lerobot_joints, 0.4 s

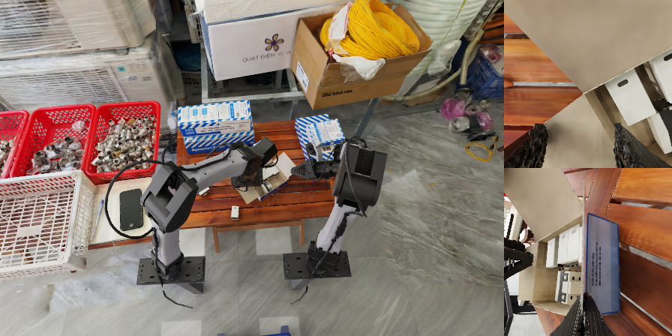R joints -20 110 58 -50 -61 -40, 311 -184 65, 21 85 -48, 34 -52 -78, 1. L joints -47 107 77 -52 -12 -49, 278 -14 65, 22 5 -97, 5 -100 -4, 46. Camera -166 -27 983, 48 -1 -88, -3 -100 -1
{"right_j1.pos": -20.2, "right_j2.pos": 109.8, "right_j3.pos": 58.0, "right_j4.pos": -49.8, "right_j5.pos": -61.2, "right_j6.pos": -40.2, "right_grip.pos": 1, "left_j1.pos": -46.9, "left_j2.pos": 107.3, "left_j3.pos": 76.6, "left_j4.pos": -52.3, "left_j5.pos": -11.5, "left_j6.pos": -48.9, "left_grip.pos": 49}

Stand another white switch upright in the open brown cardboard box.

{"right_j1.pos": -20.2, "right_j2.pos": 109.8, "right_j3.pos": 58.0, "right_j4.pos": -49.8, "right_j5.pos": -61.2, "right_j6.pos": -40.2, "right_grip.pos": 0, "left_j1.pos": -37.2, "left_j2.pos": 93.6, "left_j3.pos": 64.0, "left_j4.pos": -46.8, "left_j5.pos": -4.1, "left_j6.pos": -16.2, "left_grip.pos": 57}
